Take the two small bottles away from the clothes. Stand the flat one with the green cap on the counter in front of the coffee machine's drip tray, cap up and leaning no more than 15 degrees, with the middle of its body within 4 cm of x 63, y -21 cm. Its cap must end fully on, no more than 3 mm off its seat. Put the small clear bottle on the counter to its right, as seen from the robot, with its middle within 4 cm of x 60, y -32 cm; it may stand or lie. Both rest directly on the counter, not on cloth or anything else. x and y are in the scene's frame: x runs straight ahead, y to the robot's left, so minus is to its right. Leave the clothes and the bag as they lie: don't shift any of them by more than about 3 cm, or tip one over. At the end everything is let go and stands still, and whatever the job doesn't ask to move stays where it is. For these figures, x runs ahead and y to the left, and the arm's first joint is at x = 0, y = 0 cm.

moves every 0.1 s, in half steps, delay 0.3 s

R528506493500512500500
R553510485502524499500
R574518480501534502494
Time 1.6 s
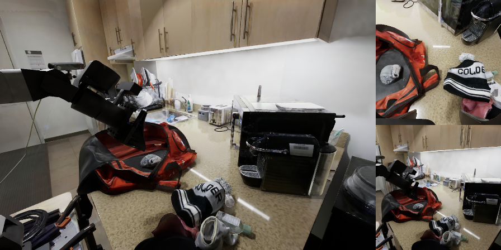C519 R461554360556566550567499426073

R587526477501540502494
R589530479501542502494
R586528481501540502500
R587524480503542500494
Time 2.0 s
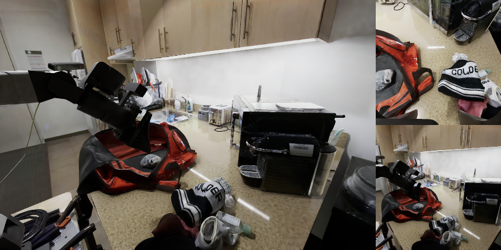C519 R467556357561566545560499420066

R589522479503542500500
R587524477503542500495
R587526477503542500500
R586528476503542500500
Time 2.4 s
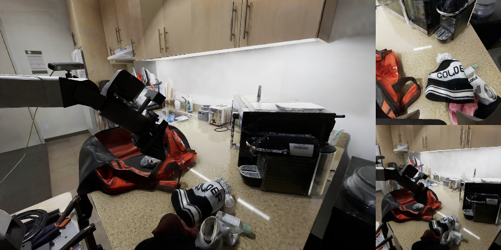C519 R480560354567567531543499410060

R586530476503544500500
R585530474501544502493
R585530474501544502493
R584532472501544502495
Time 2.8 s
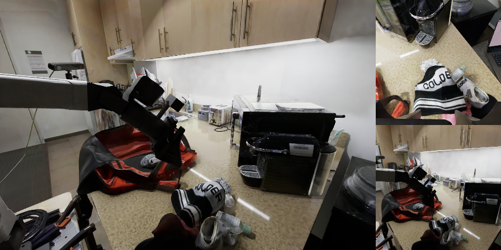C519 R491563351572567519527499404057

R580536471503544503500
R575544469501542504495
R571550467501542507500
R566558466499542508500
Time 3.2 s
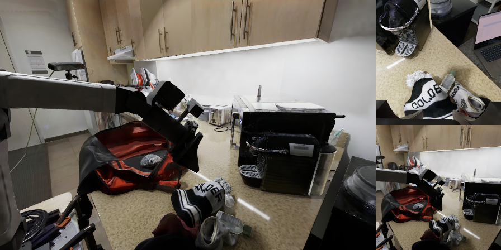C519 R506567348575566503504500400048

R561564467500542510500
R556572467499540511500
R550578466500538513500
R543586467499536514495
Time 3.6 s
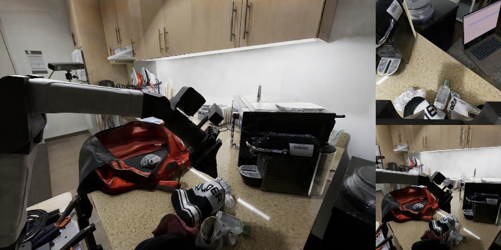C519 R520571345575565490484502401045

R537594469499534514495
R528594474499530514500
R518590478499524514500
R510580481500520513500
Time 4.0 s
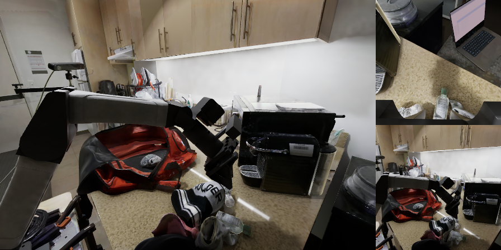C519 R530579342571567478468503405040

R503558482499514511500
R503550485499514508500
R504546486499512508500
R504550486499512508500
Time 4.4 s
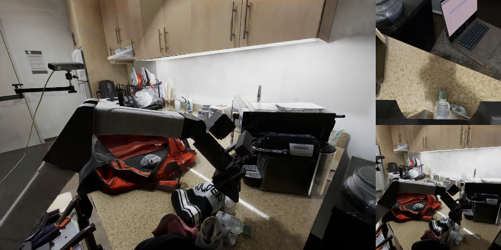C519 R534589340566569471458503409039

R500554487498510510500
R497556484496510511500
R497554484496508511500
R499550486496508511500
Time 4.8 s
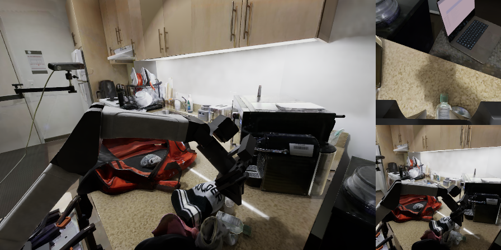C519 R537591339566569469454504411039

R499546486498508510500
R497542487498506510500
R491538486498506510500
R490536488496504511500
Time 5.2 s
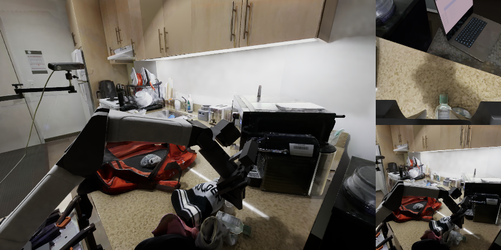C519 R538594339564570468452504412039

R491534489496504511500
R491536489496504511500
R491536489496504511500
R488536489495504509500
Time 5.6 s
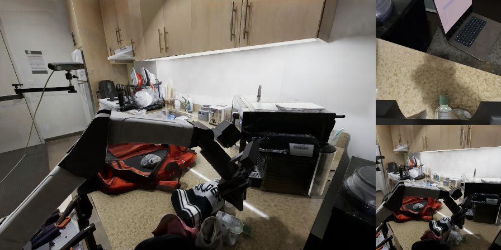C519 R538595339564570467451504413039

R490524490498502507500
R496508495
hold
hold
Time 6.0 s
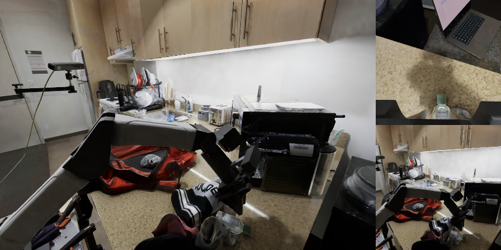C519 R537599338561572465450501414039

hold
hold
hold
R500494503
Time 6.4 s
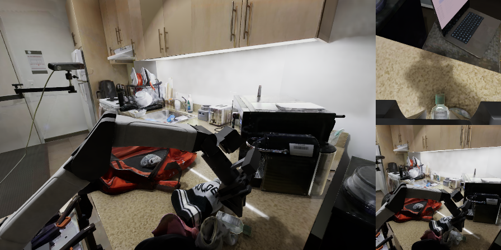C519 R537599337560572465449500414039

R503492503
R503490503
R505486503
R505486503
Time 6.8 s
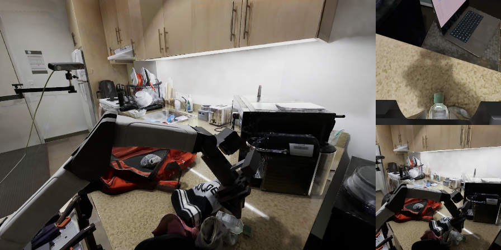C519 R536601337559573465449499414039

R504488505
R503488503
R503488503
R501490502
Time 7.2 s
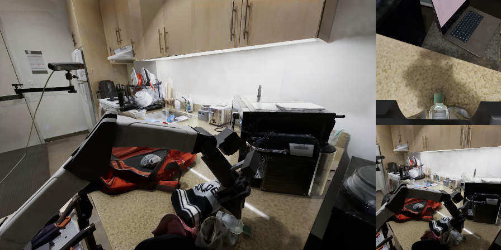C519 R536601337559572465449500414039

R500490503
R511516494505496506500
R518540488507494512500
R520548486507494515500
R519570482504494520500
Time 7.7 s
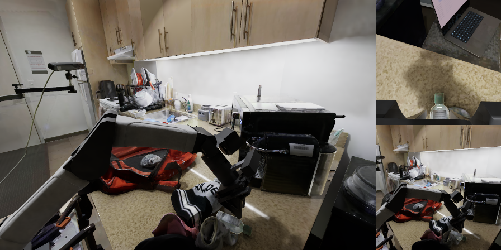C519 R537600337560572465449500414039

R504594483500492526500
R495604488499490530500
R488594492497490528500
R491580492497492521500
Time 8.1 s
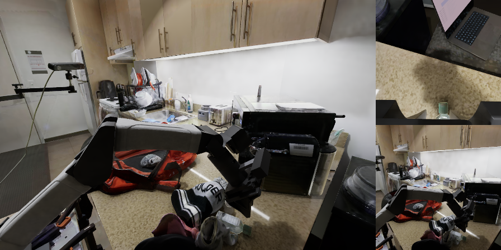C519 R543599335561573470450507414039

R491568492496494517500
R494564492496494514500
R495566494496496514500
R496572493496496514500
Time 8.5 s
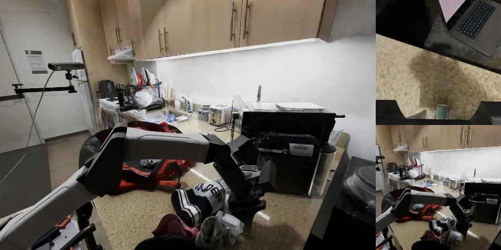C519 R543606334557578473452505413039

R498574491496498514500
R500570490495498512500
R501558492495498509500
R496550493495498509500
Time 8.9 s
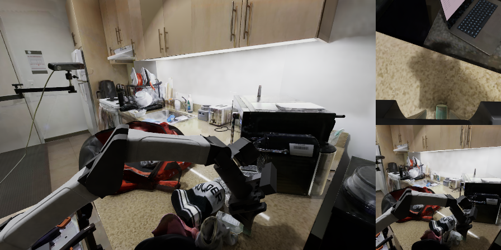C519 R543608334556579473452504412039

R498546494496498508500
R498546494496498508500
R498546494496498508492
R496542495496498508492
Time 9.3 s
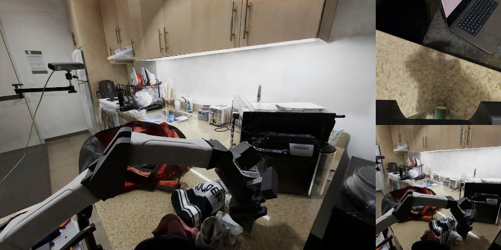C519 R543610334555579473452503412039

R496532495498498507483
R497514497498498504483
R500498500500498500484
R499498498500500500486
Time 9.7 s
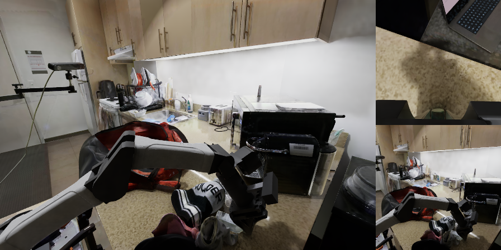C519 R543615333553580472453501412026

R497498500500500500492
R497498500500500500492
R497498500500500500492
hold
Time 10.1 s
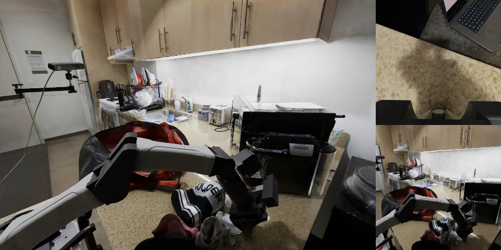C519 R543616333552581473453500412022

hold
hold
hold
hold
hold
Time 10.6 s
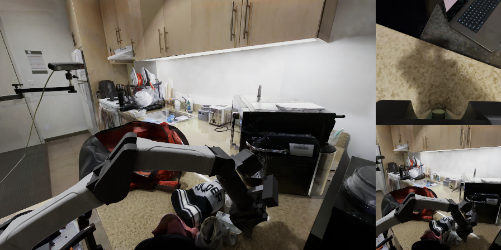C519 R543616333553581473453500412022

hold
hold
hold
hold
